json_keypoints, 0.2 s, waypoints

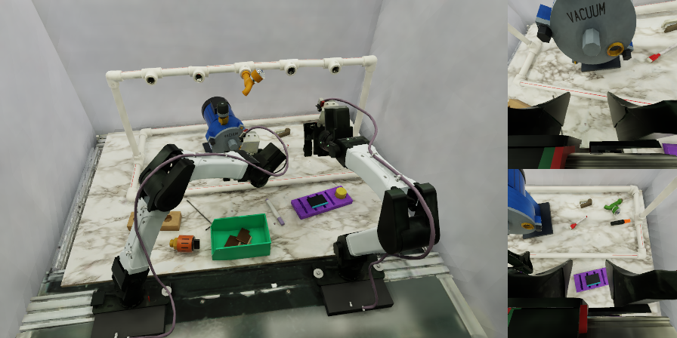R 334 -279 222, 87 2 -50, 2 -100 0, 66. L 363 -18 124, 88 27 -38, 21 -96 -21, 77. Camera -425 22 886, 71 -9 -70, -12 -99 0
{"right": {"points": [230.3, -280.8, 281.9, 333.7, -236.0, 222.3, 335.3, -321.8, 222.3]}, "left": {"points": [256.7, -50.5, 169.9, 372.6, -64.2, 113.9, 352.5, 28.8, 134.1]}}

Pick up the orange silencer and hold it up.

{"right": {"points": [230.3, -280.8, 281.9, 333.6, -236.0, 222.2, 335.2, -321.7, 222.2]}, "left": {"points": [236.1, -12.8, 196.1, 346.1, -26.2, 128.9, 316.6, 66.9, 133.1]}}
